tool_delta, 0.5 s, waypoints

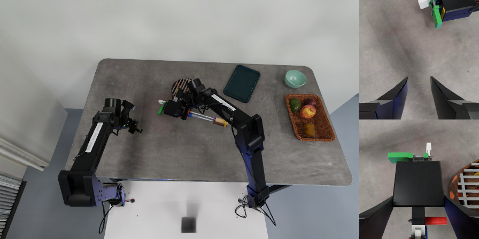R 12 877 556, -55 81 18, 34 3 94, 76. L -202 832 445, 26 87 43, 86 -1 -52, 32. Camera 979, 2 87 49, 100 -2 0

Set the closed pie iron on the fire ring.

R516626467470512535459 L500500500500500500501
